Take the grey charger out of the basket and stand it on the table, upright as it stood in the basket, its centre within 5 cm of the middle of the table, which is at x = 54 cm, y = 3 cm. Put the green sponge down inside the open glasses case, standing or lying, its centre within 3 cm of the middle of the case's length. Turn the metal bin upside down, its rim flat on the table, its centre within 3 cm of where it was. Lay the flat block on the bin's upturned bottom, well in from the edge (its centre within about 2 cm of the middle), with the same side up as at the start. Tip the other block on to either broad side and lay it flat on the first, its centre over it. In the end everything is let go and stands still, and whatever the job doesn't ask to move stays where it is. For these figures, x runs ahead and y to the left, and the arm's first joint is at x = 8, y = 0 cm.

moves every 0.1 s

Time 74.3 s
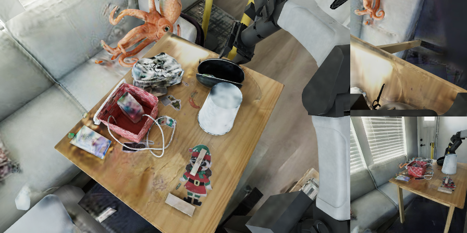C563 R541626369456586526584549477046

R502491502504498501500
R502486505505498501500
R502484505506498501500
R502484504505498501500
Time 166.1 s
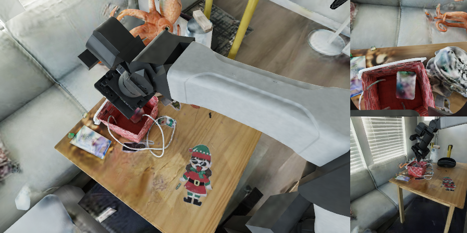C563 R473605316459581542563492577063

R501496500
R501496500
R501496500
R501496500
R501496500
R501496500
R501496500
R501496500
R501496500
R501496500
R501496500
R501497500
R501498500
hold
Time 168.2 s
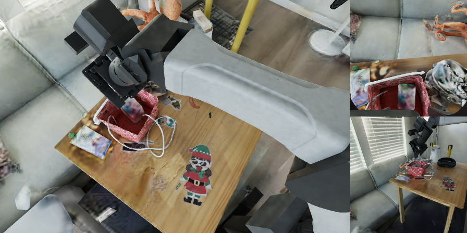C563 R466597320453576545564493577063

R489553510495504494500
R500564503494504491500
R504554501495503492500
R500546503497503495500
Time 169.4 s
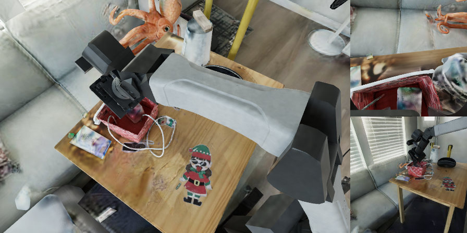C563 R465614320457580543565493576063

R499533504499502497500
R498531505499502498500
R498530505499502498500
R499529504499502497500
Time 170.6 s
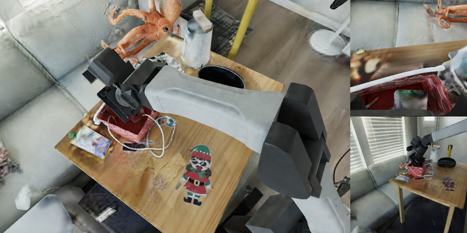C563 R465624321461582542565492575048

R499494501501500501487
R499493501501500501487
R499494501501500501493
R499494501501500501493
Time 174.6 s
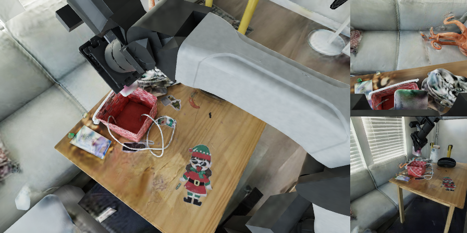C563 R468585321449569552568495574044

R544514501493499490490
R549526501491498489490
R552533497489497488490
R537530495490496490490
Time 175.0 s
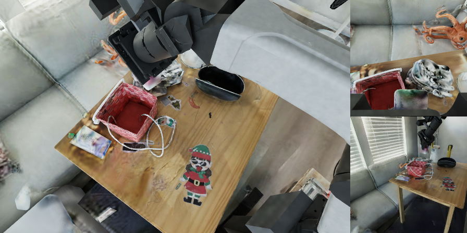C563 R483585325455574551570493571044

R535526494491496491490
R535524494491495491490
R543527492489495490490
R535524495491496491490
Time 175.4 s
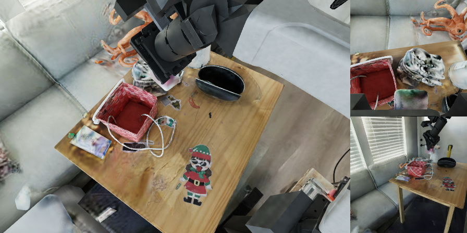C563 R493587326459578548569492572044

R537530494490496491490
R536537491490495490490
R539543488488495490490
R526550490489496491490
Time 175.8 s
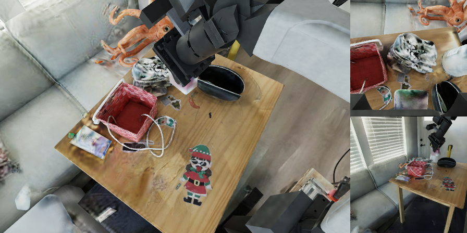C563 R505592326465583544568490572044

R510556491490496492490
R496555491492496494490
R490556494499496501490
R488557497504496507490
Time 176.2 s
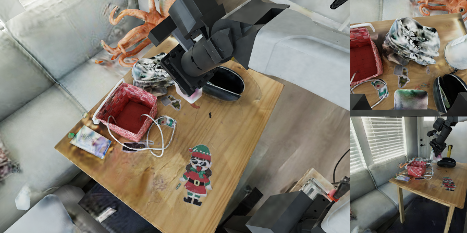C563 R507601325468586541568490573044

R491549497504497506490
R490535501504497507490
R484520508506497509490
R485516506506497508490
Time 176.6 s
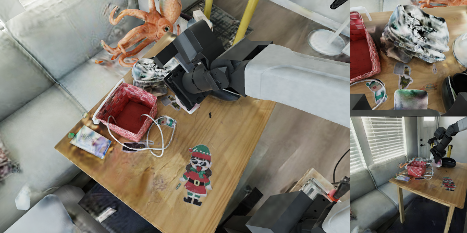C563 R507614324465583544568490573044

R490520501502497505490
R494524497499497503490
R495525495498497501490
R496527494497497501490
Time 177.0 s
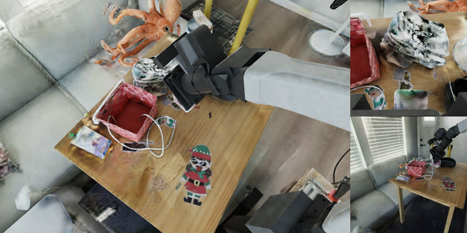C563 R506615326462580547568490572044

R497529494497497500490
R498529493496497500490
R499531492496497499490
R499531492496497499490
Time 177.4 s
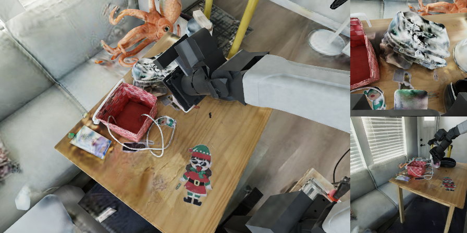C563 R505616326461579548568490572044

R499530492495497499490
R499528492495497498490
R499527492495497498490
R499527492495497498490
R499527492495497498490
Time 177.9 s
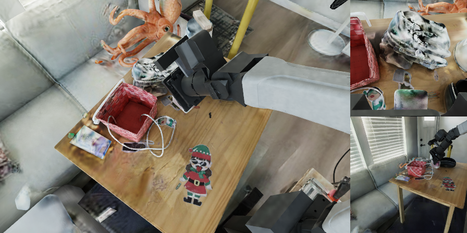C563 R505617326461578548568490572044

R499527492495497498490
R500526492495497498525
R500523493495498498525
R501518494496498498519
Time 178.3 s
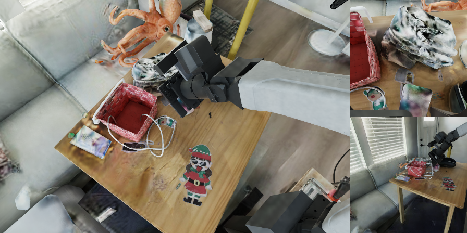C563 R504620325459579546567491574069

R502514494497499497500
R504510494497499497500
R503506496498500498500
R503503497
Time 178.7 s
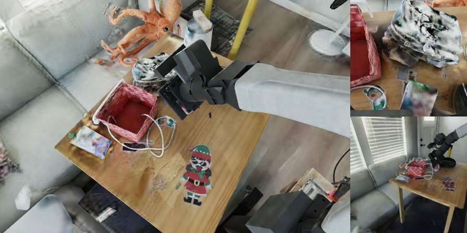C563 R504623325460580545566492574068

R503503497
R503503497
R502502498
R502501499
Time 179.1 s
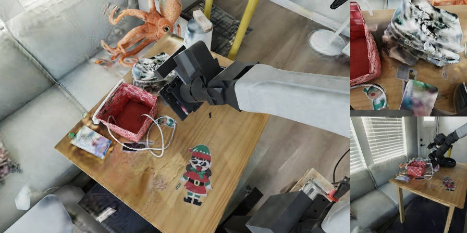C563 R505623324460580544566492575068

R502500499
hold
hold
hold
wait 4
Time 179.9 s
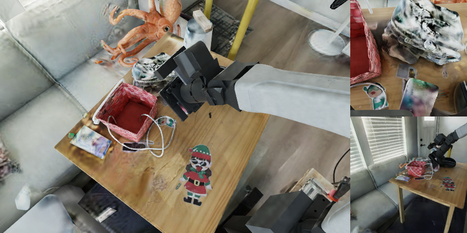C563 R505624324461581544566492575068

hold
hold
R500486501
R500474501
R503453498503504503500
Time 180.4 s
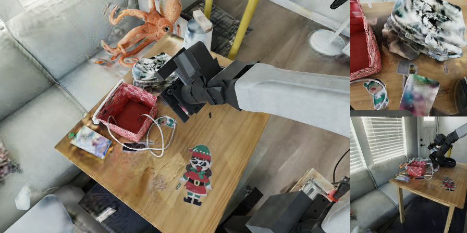C563 R506624322463583541566492575068

R503432498508507508500
R515425487512513513506
R525423478516517516506
R533440472515519516505
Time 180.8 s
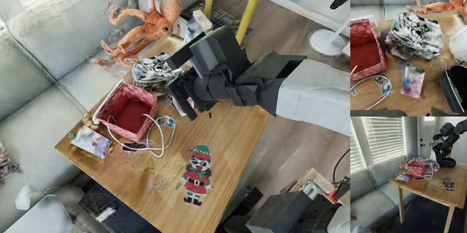C563 R510608318460578549572493570074

R532459475514518514500
R526472483512517513500
R515479493510513511500
R511478496511512511500
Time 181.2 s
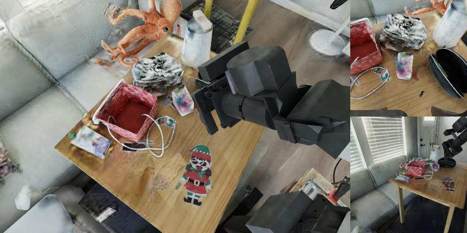C563 R522602307462570560581495558074

R509476498511510511500
R510477496511510510500
R509476498511509510500
R506478500510508509500
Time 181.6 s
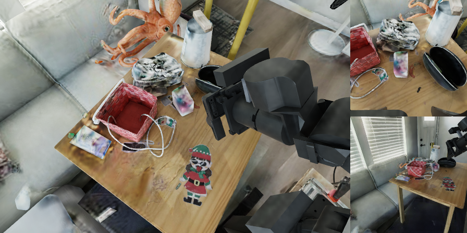C563 R526599304462566566585496552074

R505481501509507508500
R504483501508506508500
R504483501508506508500
R505483500508505508500
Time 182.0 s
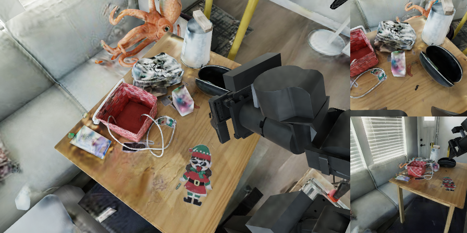C563 R528599303463563568587497549074

R504482500508505508500
R502483502507505507500
R500483504507504507500
R499485505506504506500
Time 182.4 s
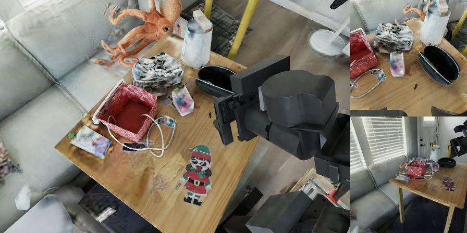C563 R529598302464562570588498548074

R499486505506503506500
R499486505506503506500
R498486505506502506500
R498487505505502505500
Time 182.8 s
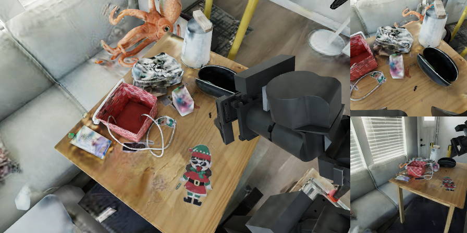C563 R530596302463559572589499546074

R498490504504501503500
R499496502
hold
hold
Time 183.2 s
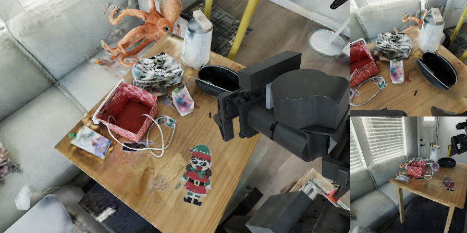C563 R529594303462556574589500545074

hold
hold
hold
hold
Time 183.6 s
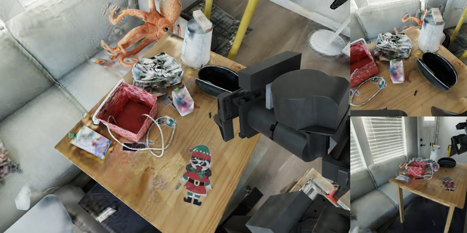C563 R529594303462556574589500545074

hold
hold
hold
hold
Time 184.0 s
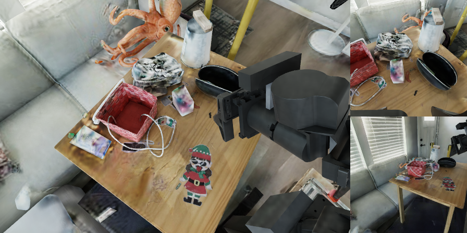C563 R529594303462556574589500545074

hold
hold
hold
hold
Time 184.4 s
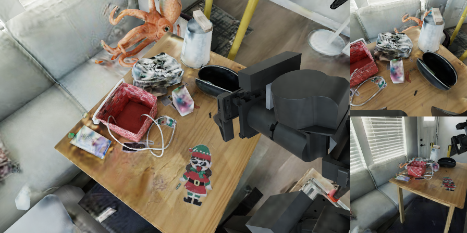C563 R529594303462556574589500545074

done
